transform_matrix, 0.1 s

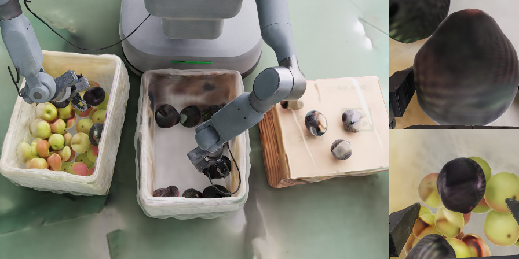R 190 -389 225, -31 29 -90, 87 48 -15, 96. L 427 110 100, 10 16 -98, -81 -56 -17, 90. Camera 933 -4 1924, -34 1 -94, -2 100 2
right matrix: -0.388 0.866 -0.315 0.190 0.829 0.477 0.290 -0.389 0.402 -0.148 -0.904 0.225; gripper: 0.096
left matrix: 0.573 -0.814 0.098 0.427 -0.816 -0.556 0.158 0.110 -0.074 -0.170 -0.983 0.100; gripper: 0.090

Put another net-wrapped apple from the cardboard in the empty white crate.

right matrix: -0.401 0.859 -0.318 0.188 0.823 0.490 0.287 -0.388 0.402 -0.147 -0.904 0.221; gripper: 0.095
left matrix: 0.575 -0.812 0.101 0.428 -0.815 -0.557 0.161 0.113 -0.075 -0.175 -0.982 0.098; gripper: 0.048
